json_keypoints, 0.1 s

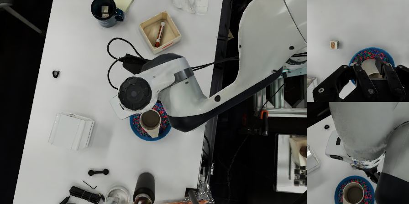R 539 194 187, -3 -9 -100, -98 21 1, 37. Camera 511 274 981, 0 -7 -100, -100 -3 0
{"arm": {"points": [542.9, 205.0, 306.2, 566.9, 187.7, 186.6, 511.6, 199.9, 187.1]}}

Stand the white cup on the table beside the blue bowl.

{"arm": {"points": [556.0, 237.3, 304.0, 581.2, 224.8, 184.1, 527.1, 238.2, 184.3]}}
